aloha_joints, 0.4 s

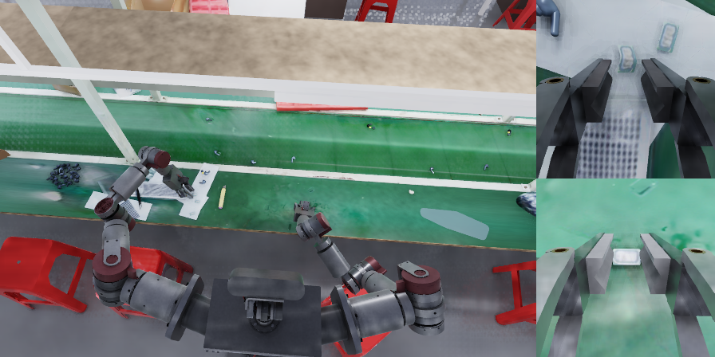R joints 132 -103 -110 -74 -24 84 46, 499 -146 23, 68 -9 -73, -15 -99 -1, 23. L joints 23 53 -29 -50 -86 78 63, 519 400 22, 3 -29 -96, -100 -8 0, 26. Camera -141 -7 1375, 49 3 -87, 7 -100 1
[0.410, 0.930, -0.505, -0.868, -1.502, 1.370, 1.101, 0.31, 2.302, -1.794, -1.920, -1.287, -0.417, 1.468, 0.804, 0.28]

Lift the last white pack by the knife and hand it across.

[0.410, 0.930, -0.505, -0.868, -1.502, 1.370, 1.101, 0.32, 2.422, -1.967, -2.034, -1.064, -0.520, 1.570, 1.067, 0.20]
